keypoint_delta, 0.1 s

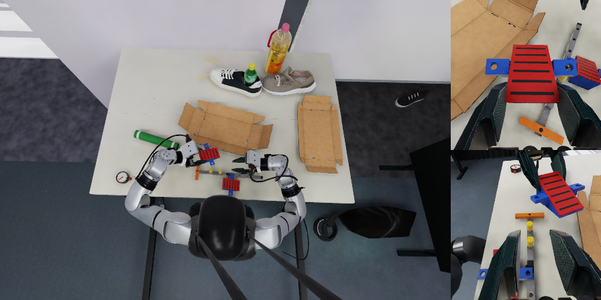R 51 858 231, -94 34 5, 7 5 100, 28. L -79 876 276, 77 59 24, 33 -4 -94, 46. Camera 1000, 2 95 33, 100 -2 0

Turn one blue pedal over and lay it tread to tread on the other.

R506507511491450479486459496 L495494491509454557538451470
